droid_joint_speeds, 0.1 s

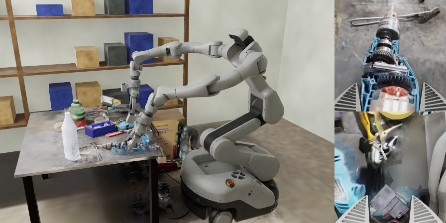R joints 41 -48 -109 -43 90 -70 14, 575 -486 74, 12 -1 -99, -3 -100 0, 66. L joints -20 10 84 -46 -108 38 34, 724 -2 26, 49 -15 -86, -16 -98 8, 100. Camera 1069 1620 848, -32 -88 -34, -94 34 0

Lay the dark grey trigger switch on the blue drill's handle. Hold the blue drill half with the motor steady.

[0.11, -0.10, 0.15, -0.24, 0.31, -0.20, -0.47, 0.48, 0.01, 0.00, -0.01, 0.00, -0.01, -0.01, 0.01, 0.20]
